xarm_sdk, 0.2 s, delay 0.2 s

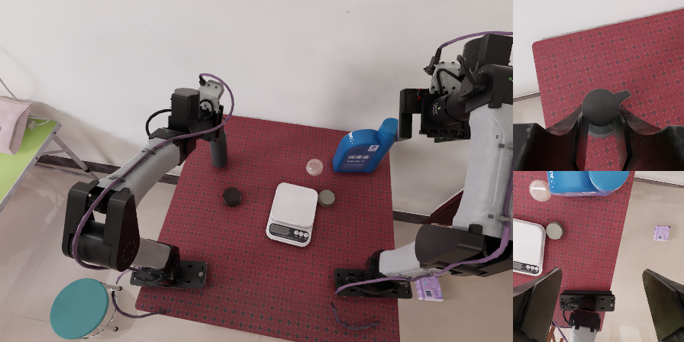R 274 -317 326, 48 1 -87, 1 -100 0, 87. L 395 173 183, 80 -30 -52, -35 -94 0, 26. Camera -141 32 864, 49 2 -87, 5 -100 0
right.set_servo_cartesian([273.9, -316.7, 326.1, -179.7, -29.0, 0.7])
right.set_gripper_position(850)
left.set_servo_cartesian([395.2, 173.0, 183.3, 179.5, -58.4, -20.1])
left.set_gripper_position(251)

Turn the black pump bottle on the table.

left.set_servo_cartesian([411.0, 169.6, 196.6, 181.8, -63.9, -46.0])
left.set_gripper_position(86)
